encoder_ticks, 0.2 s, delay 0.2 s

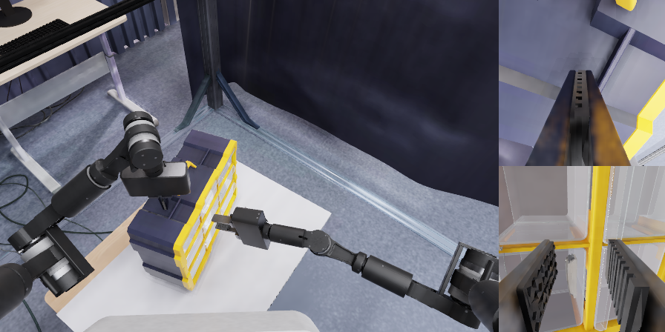R joints -57 69 24 -83 104 15 21, 499 27 233, 36 90 -24, -6 -24 -97, 30. L joints -135 -94 143 -100 -41 124 -73, 496 159 342, 1 -1 -100, 2 -100 1, 0. Camera 8 -25 1102, 62 -4 -78, -4 -100 2
1401,2837,2318,1099,3229,2217,2281,30,510,980,3678,915,1580,3464,1222,0

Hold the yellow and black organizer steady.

1277,2878,2481,1143,3343,2323,2055,38,516,978,3686,920,1588,3459,1218,0
